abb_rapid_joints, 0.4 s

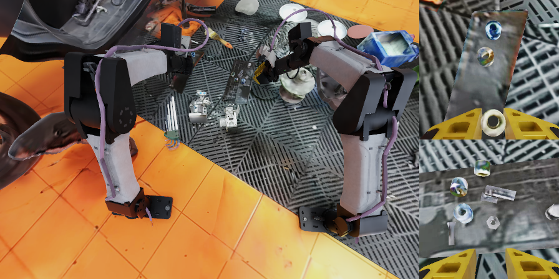R joints 11 153 131 -45 -42 -53, 546 -85 30, 15 71 -69, 96 -26 -6, 24. L joints -9 131 95 -12 0 -1, 576 221 44, 65 -10 -76, -14 -99 1, 17. Camera 75 68 565, 30 5 -95, 7 -100 -3
T_ROB_R: MoveAbsJ [11.5,152.6,130.6,-45.4,-42.0,-53.2], vmax, fine, tool0;
T_ROB_R: g_MoveTo 23.7;
T_ROB_L: MoveAbsJ [-8.7,131.4,94.7,-12.3,-0.2,-0.9], vmax, fine, tool0;
T_ROB_L: g_MoveTo 16.9;

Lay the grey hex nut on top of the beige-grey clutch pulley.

T_ROB_R: MoveAbsJ [12.2,152.1,131.5,-43.2,-43.0,-52.8], vmax, fine, tool0;
T_ROB_R: g_MoveTo 23.4;
T_ROB_L: MoveAbsJ [-8.1,132.5,95.5,-9.5,-0.2,-0.2], vmax, fine, tool0;
T_ROB_L: g_MoveTo 0.0;
